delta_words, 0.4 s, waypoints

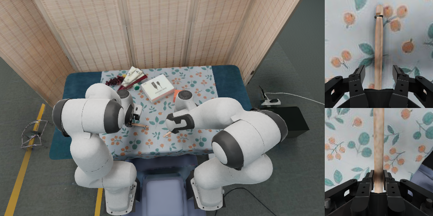R 110 1066 489, -1 100 -5, 54 -4 -84, 16. L -205 1127 550, 0 100 0, -16 0 -99, 50. Camera 1175, 0 86 50, 100 0 0

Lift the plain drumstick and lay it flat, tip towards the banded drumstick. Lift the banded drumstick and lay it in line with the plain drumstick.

R right 0 close 16 L left 1 down 24 away 2 cw 1 close 1
